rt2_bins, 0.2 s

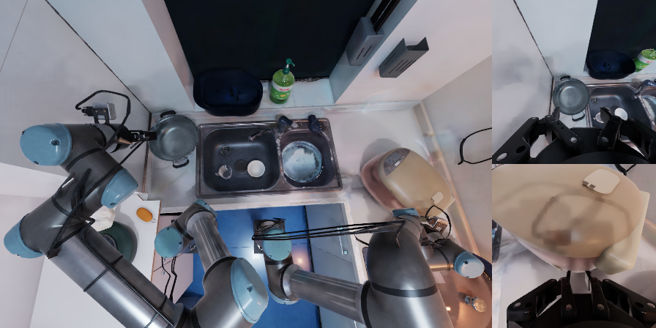R 96 -865 73, 47 -16 -87, -34 -94 -1, 34. L 373 271 416, 48 0 -88, 0 -100 0, 88. Camera 106 -89 990, 27 0 -96, 1 -100 0

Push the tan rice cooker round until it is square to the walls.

0 135 119 131 127 127 136 155 128 128 128 128 128 128 0
